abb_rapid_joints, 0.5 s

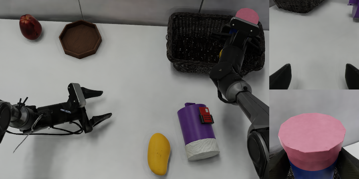R joints 15 122 -79 60 -39 -42, 579 -280 182, 91 -33 -26, -34 -94 0, 58. L joints -3 126 -45 64 -59 -7, 369 105 44, 41 -83 -38, -90 -44 -1, 70. Camera 16 -16 951, 41 3 -91, 7 -100 0
T_ROB_R: MoveAbsJ [15.4,122.5,-79.1,59.8,-39.3,-42.2], vmax, fine, tool0;
T_ROB_R: g_MoveTo 57.8;
T_ROB_L: MoveAbsJ [-2.8,125.6,-44.9,64.0,-59.5,-6.8], vmax, fine, tool0;
T_ROB_L: g_MoveTo 69.5;

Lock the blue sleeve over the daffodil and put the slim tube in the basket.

T_ROB_R: MoveAbsJ [15.5,123.3,-78.6,60.5,-41.7,-41.9], vmax, fine, tool0;
T_ROB_R: g_MoveTo 50.6;
T_ROB_L: g_MoveTo 69.8;
